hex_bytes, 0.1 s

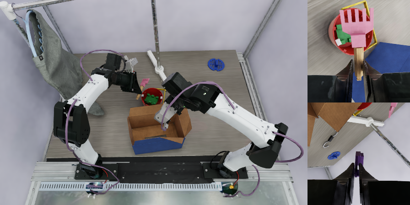R 84 667 439, -25 81 52, -74 -51 44, 7. L -87 790 533, 67 68 29, 73 -53 -43, 14. Camera 950, -1 86 51, 100 2 0

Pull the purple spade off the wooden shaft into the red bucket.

7FD80E8388238308E6FFF7C97EA7CA8108518CFFFF
